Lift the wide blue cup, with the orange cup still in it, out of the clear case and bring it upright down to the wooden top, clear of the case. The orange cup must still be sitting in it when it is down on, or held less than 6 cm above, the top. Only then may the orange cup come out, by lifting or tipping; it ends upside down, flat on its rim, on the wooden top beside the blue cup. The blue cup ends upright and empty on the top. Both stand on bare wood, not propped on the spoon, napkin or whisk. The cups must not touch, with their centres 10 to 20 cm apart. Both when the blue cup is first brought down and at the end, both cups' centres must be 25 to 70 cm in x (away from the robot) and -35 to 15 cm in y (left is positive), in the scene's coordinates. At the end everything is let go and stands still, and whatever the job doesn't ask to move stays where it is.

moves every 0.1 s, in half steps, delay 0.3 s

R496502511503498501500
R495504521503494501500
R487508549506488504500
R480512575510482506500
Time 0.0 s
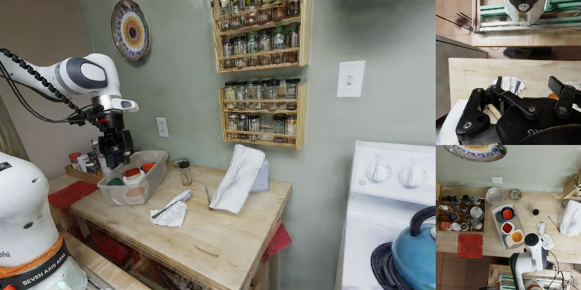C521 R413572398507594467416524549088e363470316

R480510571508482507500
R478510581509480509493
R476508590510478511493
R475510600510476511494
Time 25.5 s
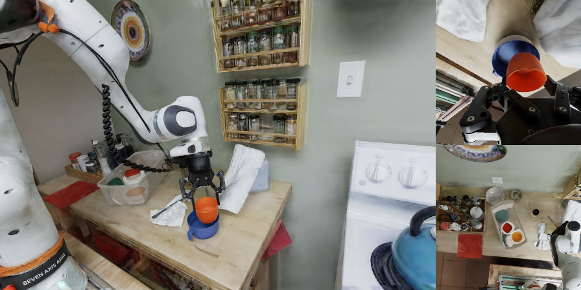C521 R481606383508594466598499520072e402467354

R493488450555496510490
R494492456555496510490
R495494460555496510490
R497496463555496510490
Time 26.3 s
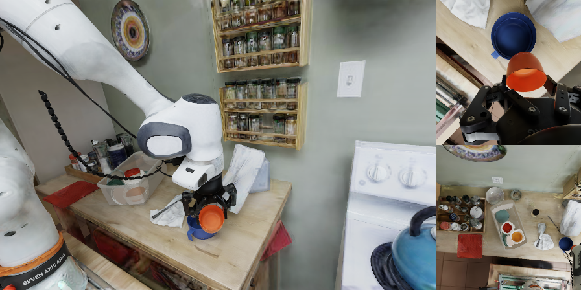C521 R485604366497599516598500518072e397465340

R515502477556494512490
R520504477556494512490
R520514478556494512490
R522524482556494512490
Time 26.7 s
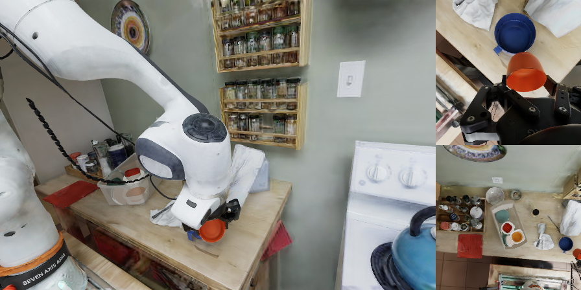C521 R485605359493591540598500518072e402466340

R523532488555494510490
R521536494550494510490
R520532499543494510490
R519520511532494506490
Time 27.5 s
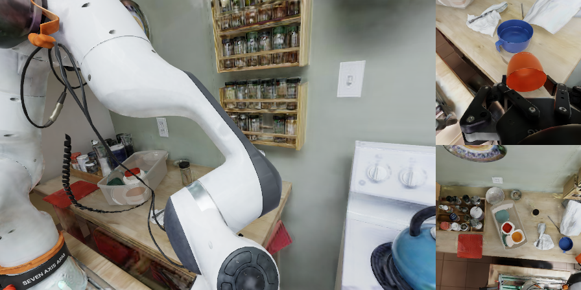C521 R487615349484566573598502520072e431480346

R516490514527500500490
R516490514525500501490
R517490516525500501490
R516486519522500500490
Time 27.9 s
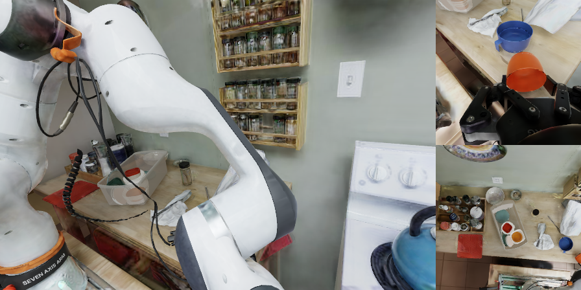C521 R488617349482560578598503521072e438486345

R514482520517498498490
R513478521514498497490
R514472524514500497490
R513470525514500497490
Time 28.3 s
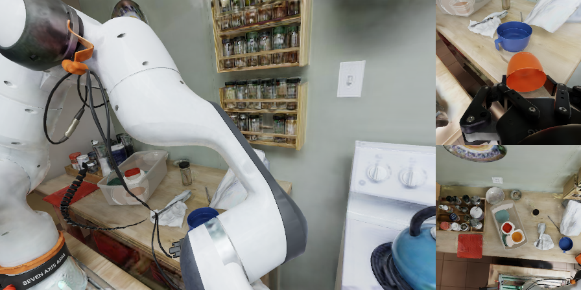C521 R488619348481556581598503521072e442490343

R512470523514500497490
R512472523514500497490
R512472523513500498490
R511472521513500498490
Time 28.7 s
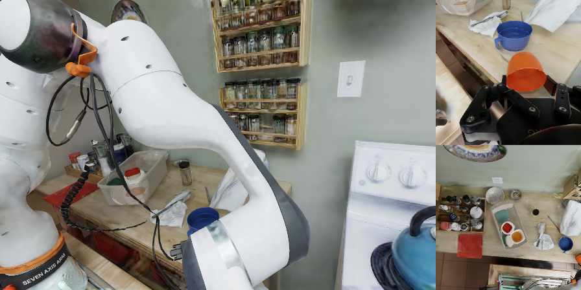C521 R488620348481555581598503522072e443490343

R511472521513500498490
R511472521513500498490
R511472521513500498490
R511472521513500498490
R511476517513502498490
R508482512508502498490
R503490505
R500494504
R500494504
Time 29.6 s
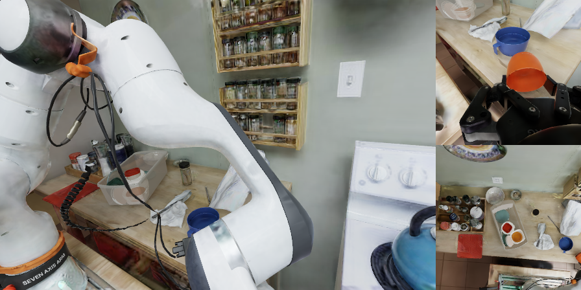C521 R489617350481552583598501522072e443491343

R500494504
R500494504
R500494504
R500494504
R500494504
R499496503
R498496501
R500496500
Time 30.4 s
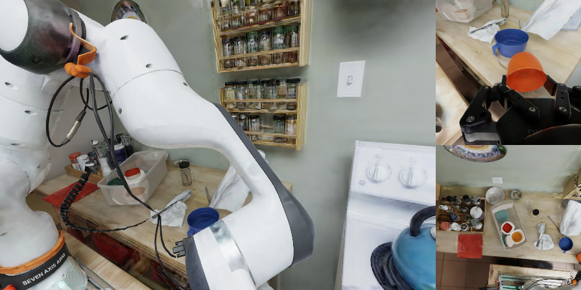C521 R490617351481551584598501521072e443491342

R500496500
R498496501
R498496501
R498496501
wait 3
R498500501
R498504501
R498512501
R497520499
R497526499
R498534496
R498536496
R498536496
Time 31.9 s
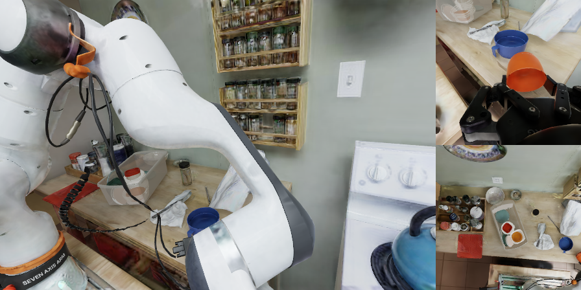C521 R490617351481550585598500521072e443491342

R500532496
R502528495
R504524494496500500516
R504522494496500500516
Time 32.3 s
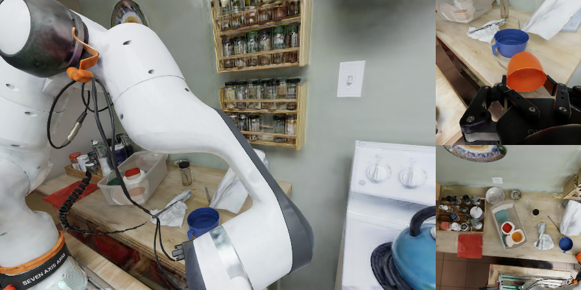C521 R489618351482549585598500521072e444492341

R504522494496500500516
R504522494496500500510
R503522492
R504522494
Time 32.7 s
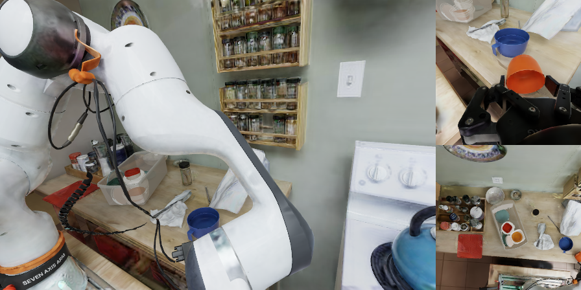C521 R489619352482549585598500521083e444492341

R504516494
R504512496
R504510496
R504508496
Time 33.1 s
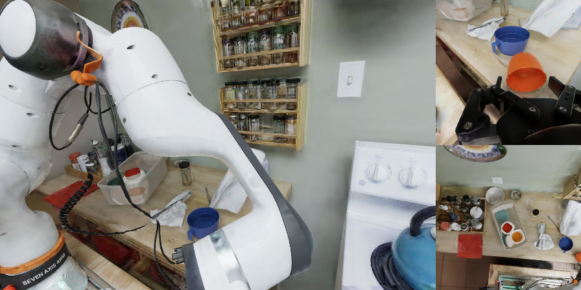C521 R489620351482550585598500521088e445493341

R504508496
R504502496
R504496494
R502480490493498499500
R503466487487498497500
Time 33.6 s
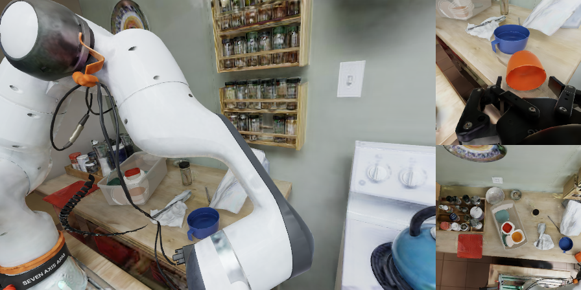C521 R489621351482550585598500521088e445493342

R498448487476498497500
R492432493466498495500
R485424505457500495500
R478420518452502493500
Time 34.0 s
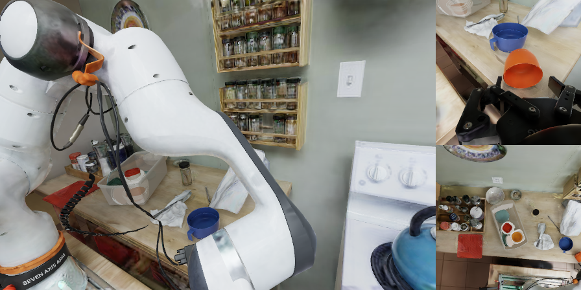C521 R491621349483553583598499521088e444492342

R471428526450502494500
R465438529449504492500
R463456528451504491500
R461470524453504490500
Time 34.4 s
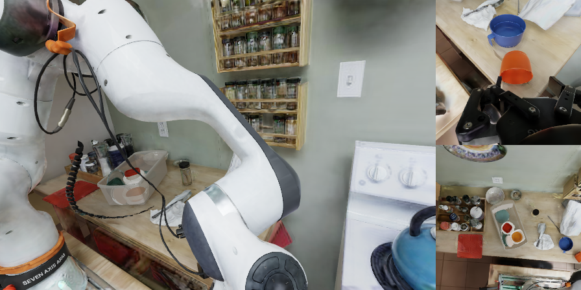C521 R494614347485570569597499523088e433482346

R462482522453504492500
R463488521453504492500
R465492520453504490500
R469494523454502490500
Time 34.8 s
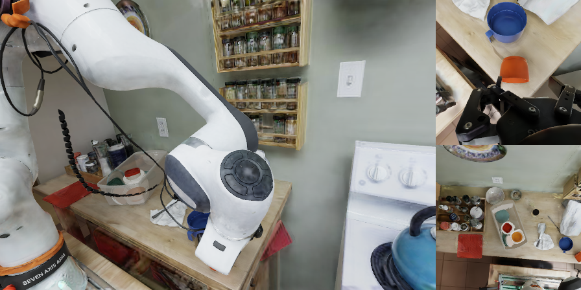C521 R494609349489587547597500522088e417471346

R470494524454502490500
R471494526456502489500
R472496523455502487500
R473498523455502487500
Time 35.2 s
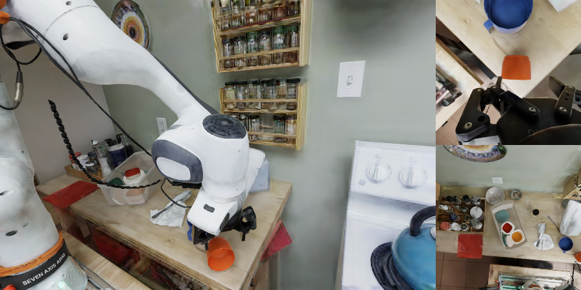C521 R493609350494597522598501522088e407468345

R473502518456502489500
R476504514454502490500
R480508510453502488500
R482512505452502489500
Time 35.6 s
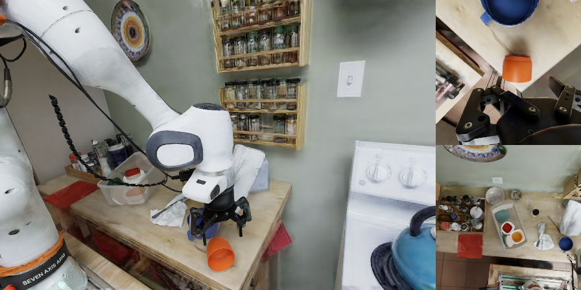C521 R492609352500600496598501522088e403466344

R482516500450502490500
R486518494448502490500
R492514493449502492500
R498512492451502491500
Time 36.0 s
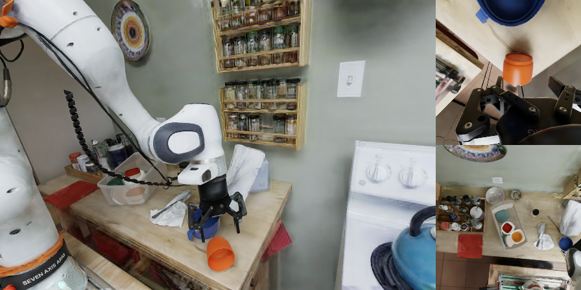C521 R491610353507596473598499522088e403467346

R504508494461502493500
R505506493468502494500
R504502491478500496500
R502498490485500497500
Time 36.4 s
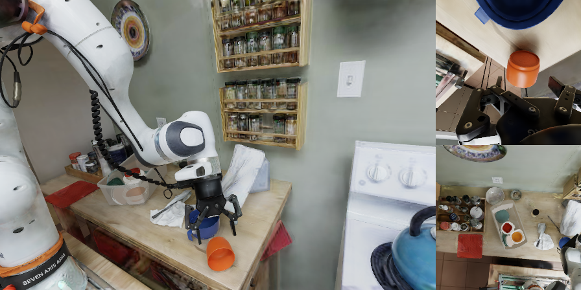C521 R489612353510588453598500521088e406468353

R500494491490500498500
R498492492493500499500
R496492493493500499500
R495492494493500499500
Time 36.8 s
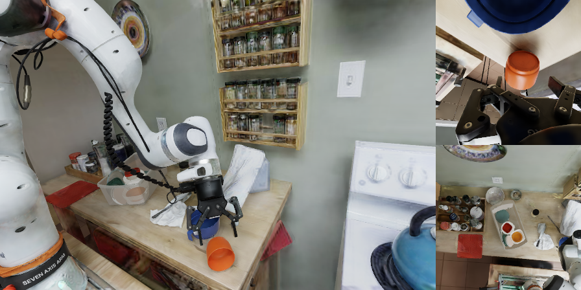C521 R490613353511583446598500521088e409470357

R495494494493500499500
R495494494493500499500
R495494494493500499500
R495494494493500499500
R495494494493500499500
R496494496
R497496499
hold
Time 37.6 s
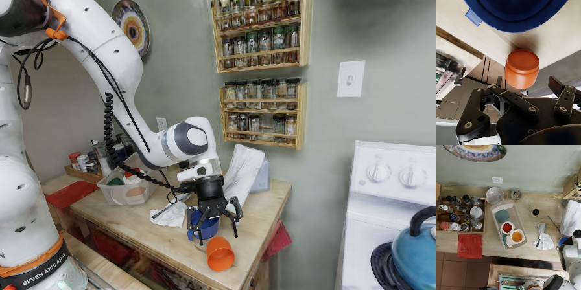C521 R490613352511583445598500520088e409470357

hold
R500498496
R500498496
hold
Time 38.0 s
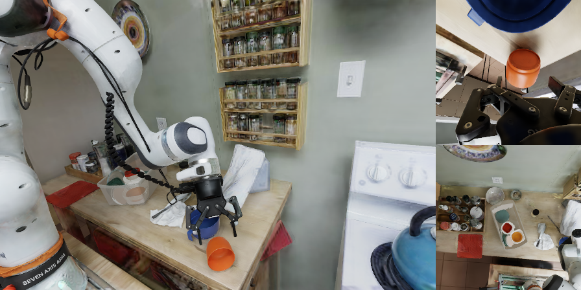C521 R489612352512581443598500520088e409470358

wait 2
R501502497
R499506498
R500518500
R498528501503498501500
R498540501
R502550504
R502550504
R504548503
R504540503
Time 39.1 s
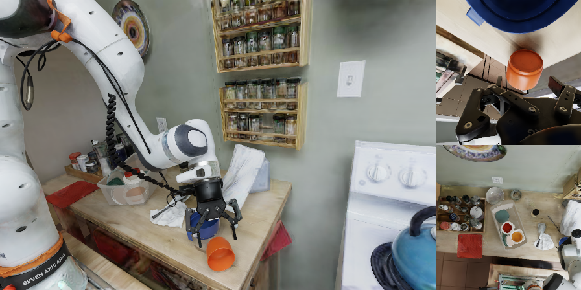C521 R489615352511581442598501520088e410471359

R506532504
R509524504
R509518504
R509512504506500499460
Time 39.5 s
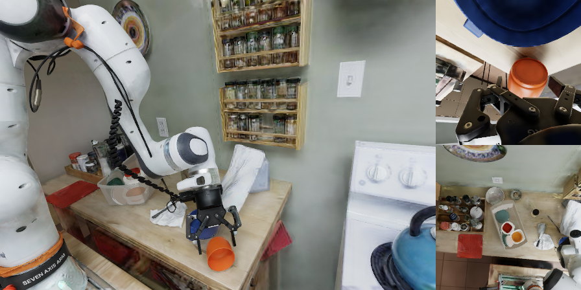C521 R488620352511581442598501521088e413473363

R507510505506500499460
R506510504506500499460
R504510504506500499460
R504510503504500500460
